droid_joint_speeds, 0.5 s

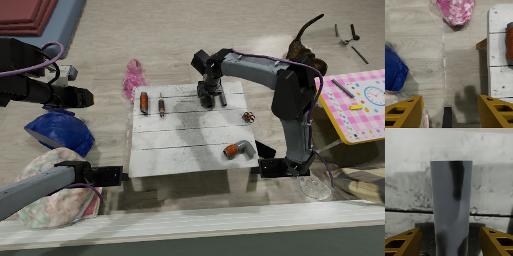R joints 41 134 109 -58 5 35, 367 -96 23, 14 1 -99, 10 -99 0, 52. L joints -5 65 61 -62 -3 -5, 255 385 182, 40 1 -92, 1 -100 -1, 50. Camera -24 14 615, 34 -4 -94, -5 -100 2

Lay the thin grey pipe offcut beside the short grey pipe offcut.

[-0.20, -0.41, -0.11, -0.26, 0.01, -0.25, 0.43, 0.00, 0.00, 0.00, 0.00, 0.00, 0.00, 0.45]
